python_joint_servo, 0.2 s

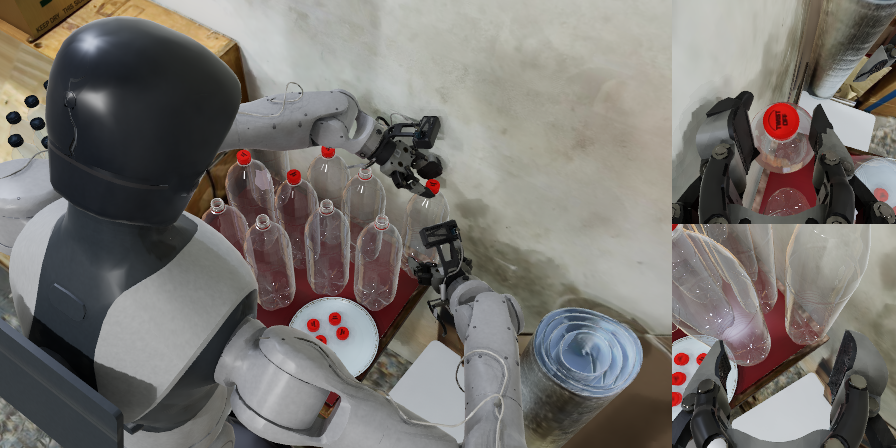R joints -45 -13 30 -100 -27 -27 5, 461 -246 261, 54 70 -46, 79 -61 0, 86. L joints 7 -92 -10 -40 23 -34 -20, 571 -181 329, 22 -84 -50, -97 -26 0, 43. Camera -210 -459 1356, 47 31 -82, 55 -83 0
right.servo_j([-0.794, -0.230, 0.526, -1.737, -0.476, -0.475, 0.091])
right.gripper.move(0.086)
left.servo_j([0.124, -1.607, -0.166, -0.703, 0.404, -0.588, -0.355])
left.gripper.move(0.043)

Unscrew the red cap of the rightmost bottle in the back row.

right.servo_j([-0.775, -0.291, 0.554, -1.704, -0.447, -0.422, 0.100])
right.gripper.move(0.087)
left.gripper.move(0.044)
